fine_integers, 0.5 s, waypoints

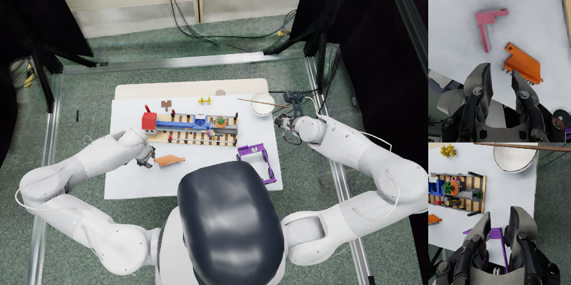R 459 -271 204, 55 30 -78, 0 -93 -36, 23. L 356 275 67, 1 -6 -100, 77 -63 4, 26. Camera 9 16 1235, 33 -2 -94, -5 -100 0
45900,-27101,20396,-26673,1529,-7982,2320,35623,27496,6695,27927,13185,-295,2625

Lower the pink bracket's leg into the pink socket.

45903,-27076,20419,-26663,1527,-7990,2326,34392,29769,5167,28282,14325,53,2510
